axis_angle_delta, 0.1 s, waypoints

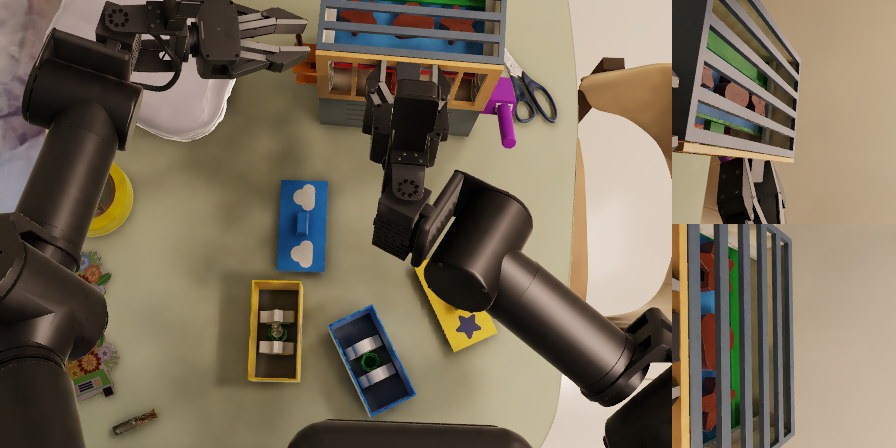R 561 -21 258, 93 -4 -36, -4 -100 -1, 56. L 599 119 260, 17 -95 -26, -98 -18 0, 30. Camera 163 45 1168, 22 1 -97, 5 -100 0

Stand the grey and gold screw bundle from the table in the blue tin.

right position: -1.8 0.0 -0.6; rotation: -0.08 0.94 0.33 1.4; gripper: 5.6
left position: -0.7 2.7 0.4; rotation: 0.08 0.55 -0.83 0.2; gripper: 3.0
